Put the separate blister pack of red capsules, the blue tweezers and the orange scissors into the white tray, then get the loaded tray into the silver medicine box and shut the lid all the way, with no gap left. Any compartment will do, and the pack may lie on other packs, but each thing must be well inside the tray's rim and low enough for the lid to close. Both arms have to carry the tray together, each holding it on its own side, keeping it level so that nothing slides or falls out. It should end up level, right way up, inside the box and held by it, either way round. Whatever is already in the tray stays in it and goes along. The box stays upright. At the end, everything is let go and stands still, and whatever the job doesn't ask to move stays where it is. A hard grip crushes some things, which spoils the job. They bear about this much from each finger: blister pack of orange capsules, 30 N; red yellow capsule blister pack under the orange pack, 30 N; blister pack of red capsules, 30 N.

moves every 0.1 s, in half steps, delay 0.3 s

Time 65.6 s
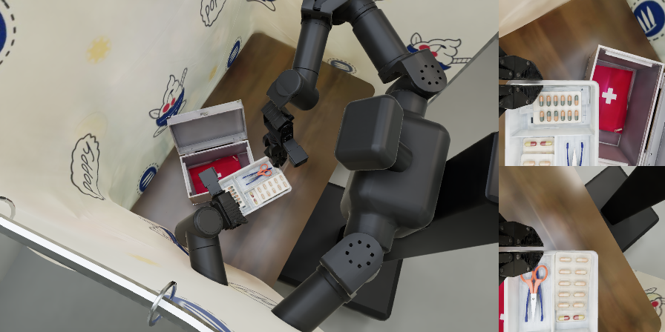C571 R524776346508598481412498453008e561683426 L480777306490598519588500547009e495702224

R463502520500512500493 L443502545499510502493
R463502520500512500493 L443502545502510501493e479482556
R463502520501512498493 L445504546502510501493e480474554
R464502517500512500493 L446498542499512502493
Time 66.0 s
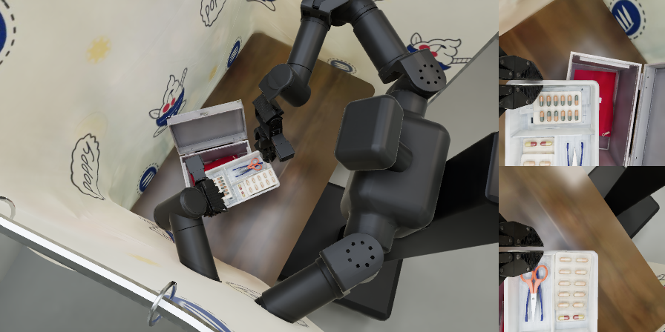C571 R516777350506598480408498461008e562685427 L468777315492598519592500538009e490703236

R479502510498508499493 L466498528499508502493
R485502507499506497493 L475500523499504502493
R484502509501506498493 L474502525499504502493e492464527
R484502509 L474500525499506502493e492456527
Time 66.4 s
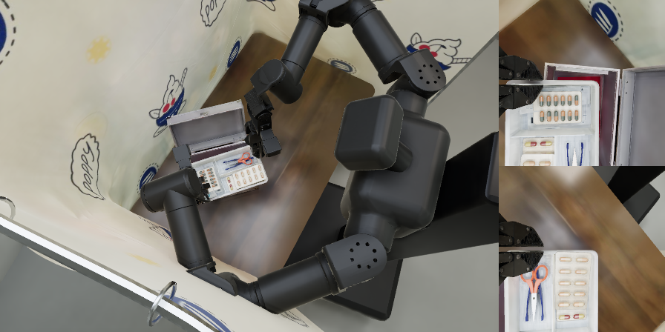C571 R509777354504598480405498469008e561685427 L459778323494598520595500531009e486700246

R485502505500504500493e500512500 L474498518499506502493
R489502502e500512500 L479500516
R493502502 L484500513499504502493
R493500502498502499493 L486500514e498472516
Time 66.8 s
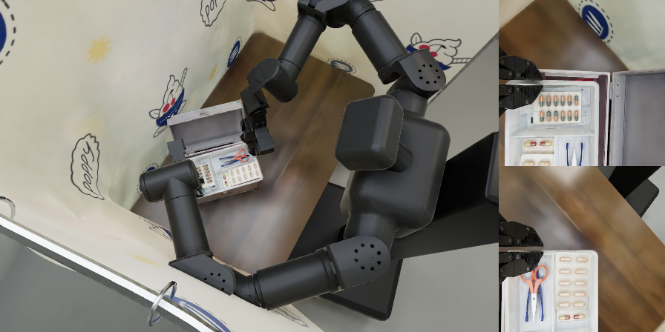C571 R506777357504598480404498473008e561686427 L454778327494598521596500528009e485695251

R495500502 L487500512e498470516
R494500500500502500493 L486498510
R494500500 L485498512499504502493
R496500499 L488500509
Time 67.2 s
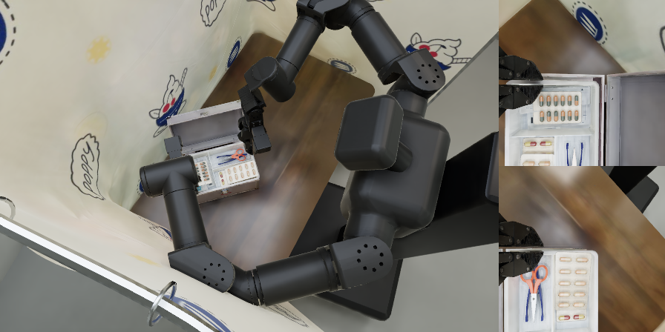C571 R504778358504598480403499474008e561688427 L451778329495598520597500526009e485692254

L493500506
R501500496 L497502503
R501500496 L497502503
R501500496 Le499490502
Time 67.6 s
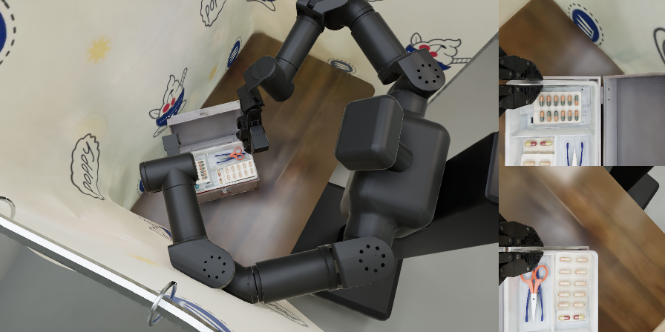C571 R502778358503598480403498476008e561688427 L450778330495598520597500524009e484689256

R503500497 Le499490502
R501498496
hold
hold
R502500501499500497493 L499504504501498498493
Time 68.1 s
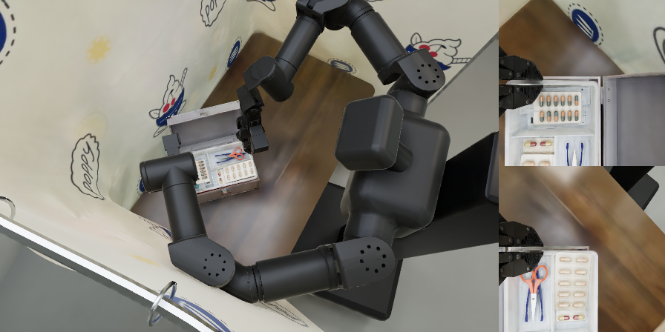C571 R502778358504598480403499476008e561688426 L450778330495598520597500524009e484689256

R501502504 L499508508
R501504509499500496493 L499510508501498496493
R500504511 L499512508
R500504511501498496493 L498512510501500496492
R501508509 L499514508
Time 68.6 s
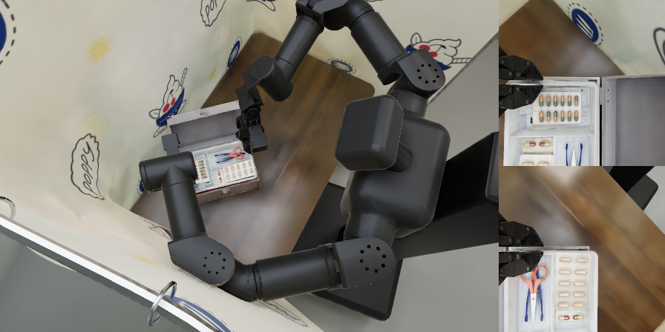C571 R502778359505598480403500476008e561688426 L449779331495598520597499525009e484689257

R500512506 L501516504
R502512505 L501516503501498498492e501492504
R503512503 L501514503e501490504
R499510502 L498510499
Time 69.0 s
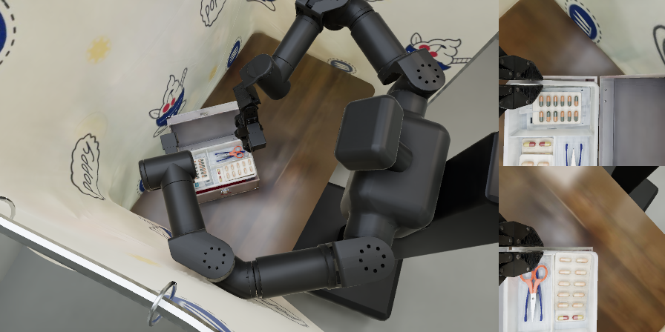C571 R502779360507598480403501475008e560688426 L449781333497598521597497525009e484690259

R499512502 L498512499
R500516500 L500514500
R502512501 L500512500
R499512502 L500512500
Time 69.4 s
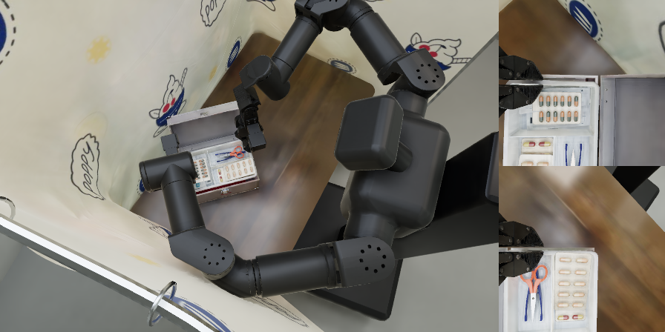C571 R502781361507598480403502475008e560689426 L449784333498598521597497526009e484689260

R499514502 L498514499
R500516500 L498516499
R498512499 L496510499
R494510500 L492504497499500502492
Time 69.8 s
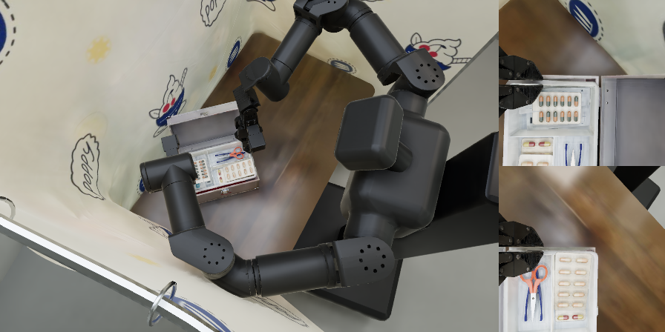C571 R502783361507598480403501475008e560690426 L449786333498598521597497526009e484690260

R496512501499500502492 L494502498499500504492
R499514502498500506492 L500502500500500506492
R503514503 L502500501500500506492
R506512502 L506506500
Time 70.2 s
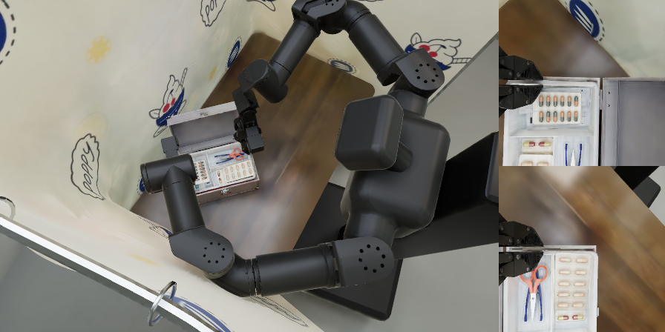C571 R501785360506598480403501475008e559691426 L448787332497598521597498526009e484691260

R506514502 L506512500
R506514502 L506512500
R504508501 L504506499
R501504503
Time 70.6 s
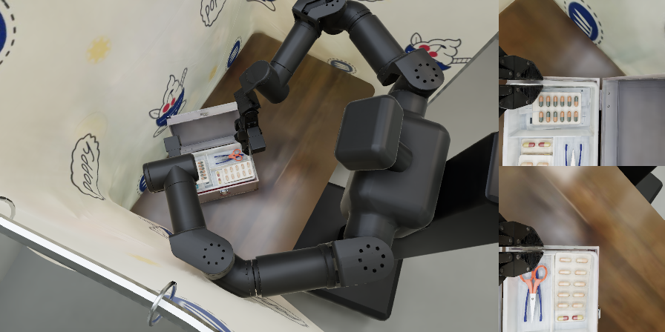C571 R501787361504598479403499475008e560692426 L448788333493598520597502526009e484692260

hold
hold
hold
hold
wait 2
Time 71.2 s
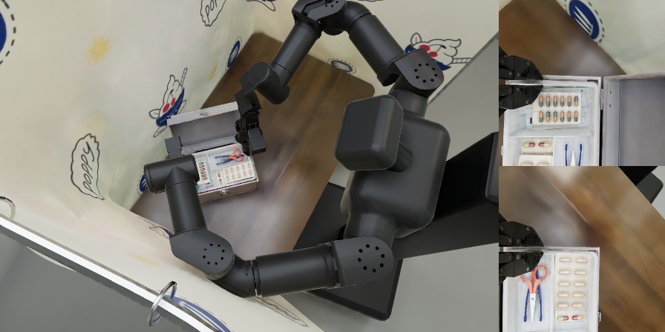C571 R501788361504598479403499475008e560693426 L449789333493598520597501526009e484692260

hold
R501500503502500501514 L499500502500500500514
R502500501502500501508 L499500502500500500508
R499500502500500500506 L501500498498500499506
R494498504 L503504497
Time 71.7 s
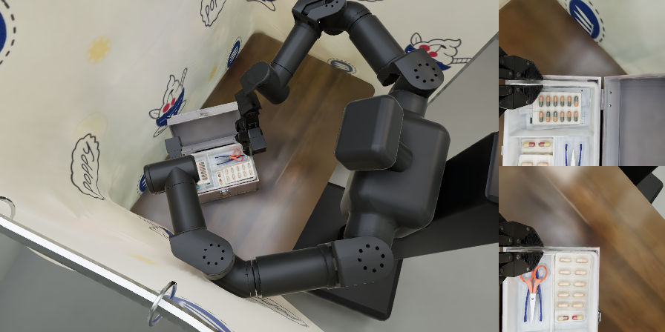C571 R502788361504598479403499474009e560693426 L449789333493598520597501526009e484692260

R494498504 L503504499
hold
R497494501 L501498498
R497490501 L501494498
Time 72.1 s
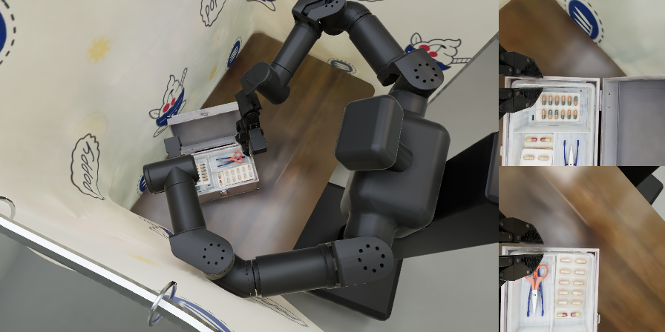C571 R502789360505598479403499474016e560693426 L448788333493598521596501526016e484692260

R498478499 L500480500
R498466499 L502468501
R496442501499500502514 L497444501502500501514
R494424500501500503514 L496426501502500501514
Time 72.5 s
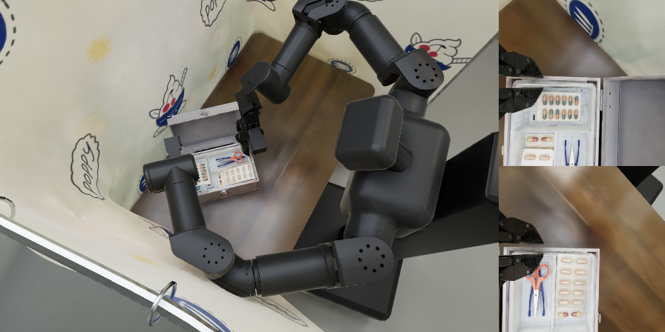C571 R502788361505598479403499474016e561692426 L449788333494598520597501526016e484691260

R492448499501500504511 L494448500502500501511
R492480497 L496478501
R499498502 L498500495
L498500495
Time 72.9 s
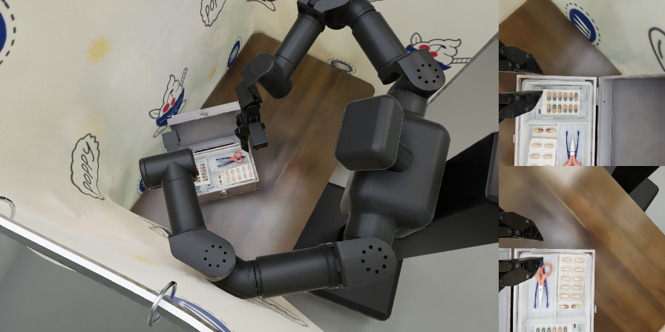C571 R502777361505598479403499474027e562688427 L449778333494598520597501525028e484687259

L498500495
L498500495
hold
hold
hold
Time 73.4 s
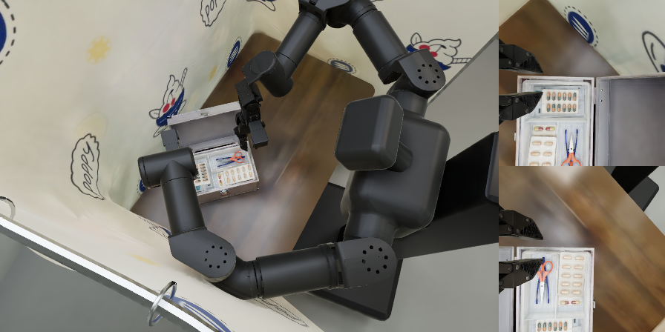C571 R502776361504598479403499474029e562687428 L449776333494598521597500525030e484686259

hold
R506500502500500500531 L501484509499508502540
R511498506500500500531 L502466518500518506540
R514498509500500500523 L505446532500528511540
R514498509500500500508 L509438539500534511530
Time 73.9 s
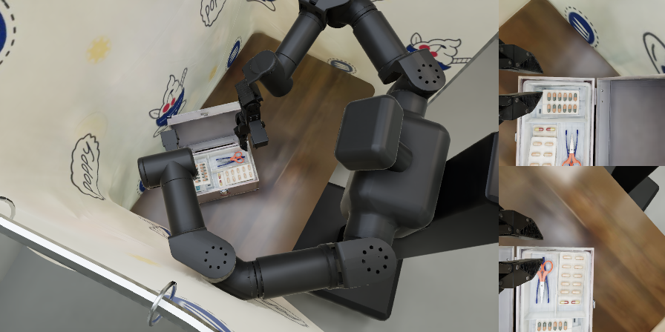C571 R502776361504598479403498474033e563687428 L449776333494598520597501525035e485685259

R509500505 L506456530500524506519
R509498505 L507456528500522506510
R512498507 L508448531499530508500
R508500507 L507456528501524509500
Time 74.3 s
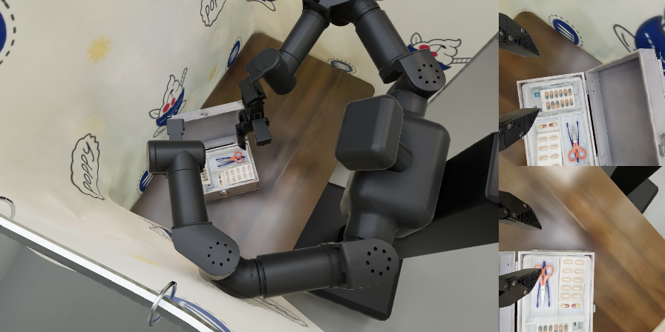C571 R504775362504598479403498474059e565686429 L449766338493597522600506507082e485678260

R508500507 L505458527501524509500
R512498509 L507450532499532508500
R519498511 L508442541500536513500
R525500513 L509452539500536513500
